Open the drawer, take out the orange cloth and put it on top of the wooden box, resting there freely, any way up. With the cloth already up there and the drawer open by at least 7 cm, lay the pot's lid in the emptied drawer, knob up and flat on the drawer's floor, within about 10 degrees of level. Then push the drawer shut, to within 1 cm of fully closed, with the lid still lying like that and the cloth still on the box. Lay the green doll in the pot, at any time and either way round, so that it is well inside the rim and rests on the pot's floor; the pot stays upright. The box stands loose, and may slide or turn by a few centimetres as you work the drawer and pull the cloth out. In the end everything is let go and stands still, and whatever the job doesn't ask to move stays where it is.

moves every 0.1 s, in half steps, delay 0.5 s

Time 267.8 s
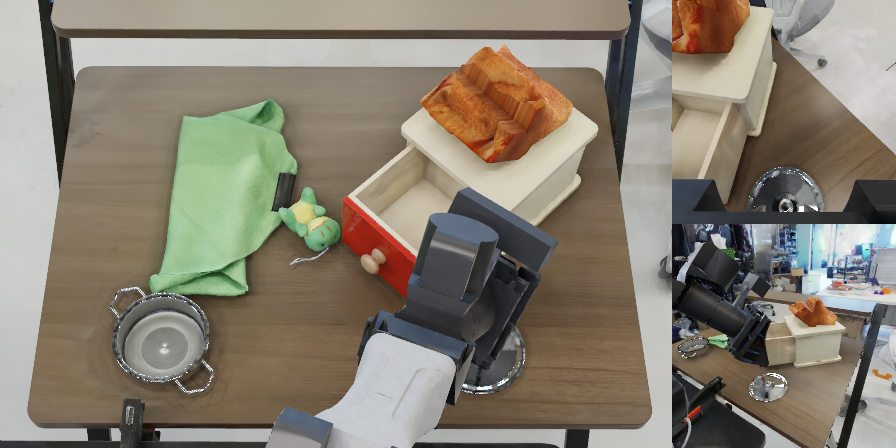C560 R532750367544569557579500439033

R502522489
R501518491
R503514492
R502512494
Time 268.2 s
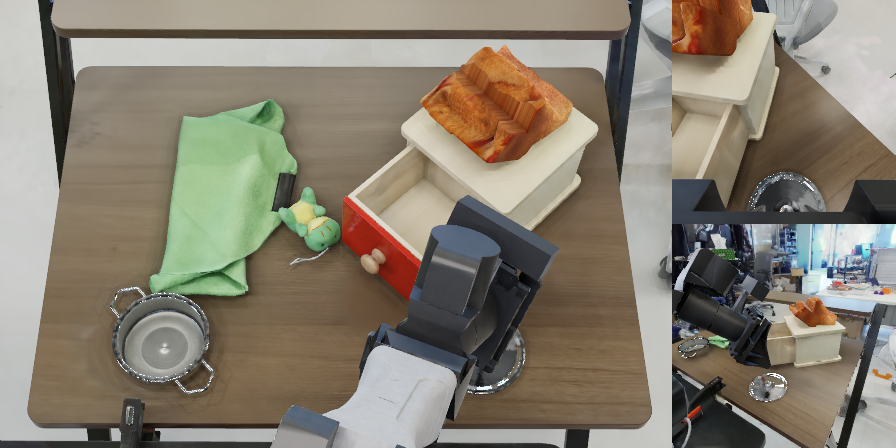C560 R532751367544566561580502440033

R500508493
R498508492
R498506492
R497506493
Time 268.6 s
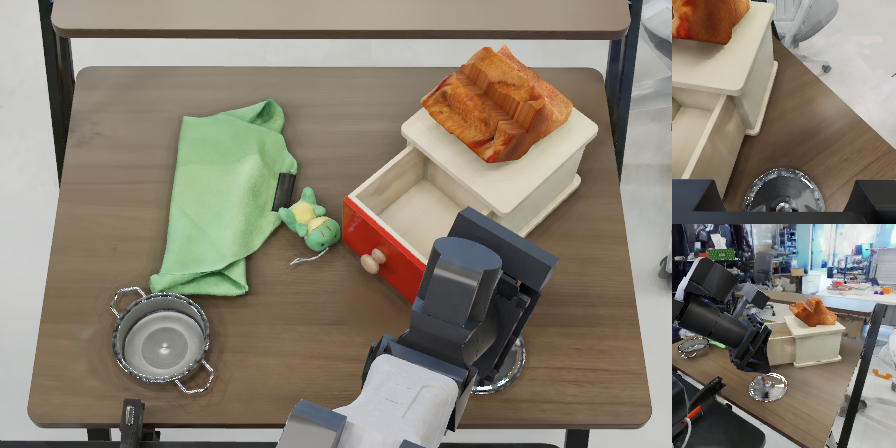C560 R533754366544566561580502440033

R499504494
R499504494
R499504494
hold
